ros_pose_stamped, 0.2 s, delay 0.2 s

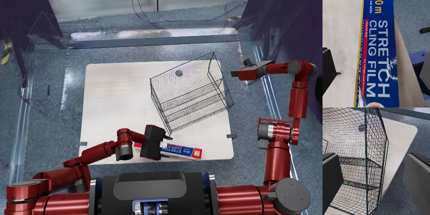R 579 -412 245, 39 52 -76, 49 -82 -31, 55. L 267 -61 81, -8 -67 -74, -97 23 -10, 78. Camera 6 -28 1291, 36 -1 -93, -4 -100 -1
right_pose: {position: {x: 0.5786, y: -0.4125, z: 0.2453}, orientation: {x: -0.916, y: -0.202, z: -0.262, w: 0.226}}
right_gripper: {position: 0.0550}
left_pose: {position: {x: 0.2669, y: -0.0608, z: 0.0807}, orientation: {x: 0.564, y: -0.743, z: 0.258, w: 0.252}}
left_gripper: {position: 0.0780}

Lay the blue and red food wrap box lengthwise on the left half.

right_pose: {position: {x: 0.5786, y: -0.4124, z: 0.2453}, orientation: {x: -0.916, y: -0.202, z: -0.262, w: 0.225}}
right_gripper: {position: 0.0542}
left_pose: {position: {x: 0.2675, y: -0.0655, z: 0.0658}, orientation: {x: 0.564, y: -0.743, z: 0.258, w: 0.252}}
